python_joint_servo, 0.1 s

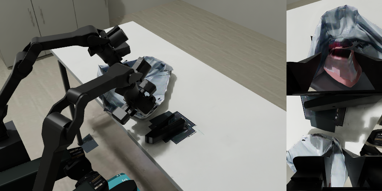R joints 19 123 113 -58 -3 99, 476 -76 54, 33 17 -93, -92 -15 -36, 17. L joints -19 130 131 -60 -18 -9, 537 122 110, 56 13 -82, -3 -99 -17, 86. Camera 58 -688 742, 45 62 -64, 81 -59 0
right.servo_j([0.330, 2.154, 1.974, -1.010, -0.056, 1.731])
right.gripper.move(0.017)
left.servo_j([-0.325, 2.262, 2.284, -1.055, -0.306, -0.165])
left.gripper.move(0.086)

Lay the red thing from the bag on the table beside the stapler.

right.servo_j([0.324, 2.155, 1.974, -1.012, -0.042, 1.735])
right.gripper.move(0.000)
left.servo_j([-0.290, 2.244, 2.286, -1.076, -0.269, -0.148])
